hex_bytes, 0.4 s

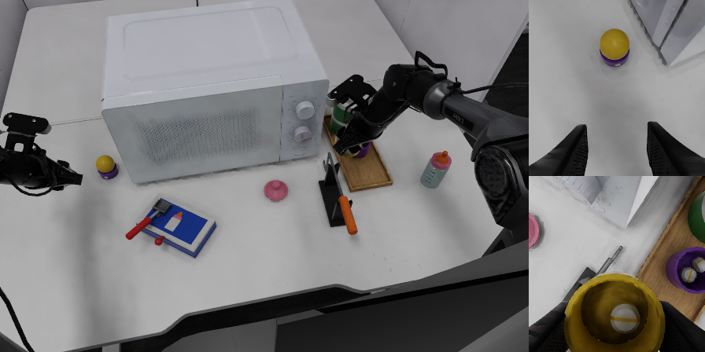R 180 647 570, -23 94 26, 74 -1 68, 56. L -401 647 481, 11 85 51, 98 0 -22, 39. Camera 796, 0 80 59, 100 0 0

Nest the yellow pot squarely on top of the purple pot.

884A2E8707E47F58087C58008008008008008009A9
